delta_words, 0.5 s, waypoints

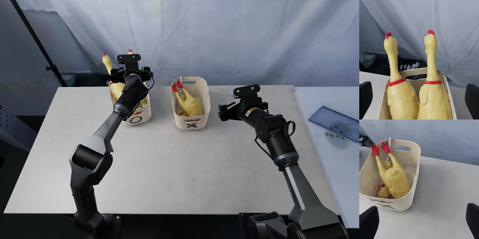R 182 602 449, -20 60 77, 97 0 25, 99. L -222 609 637, -31 45 84, 95 18 26, 99. Camera 929, -2 84 54, 100 2 0

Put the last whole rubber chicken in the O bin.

R right 0 tipaway 0 open 1 L left 6 down 3 near 3 tipnear 1 ccw 1 tipleft 1 open 1
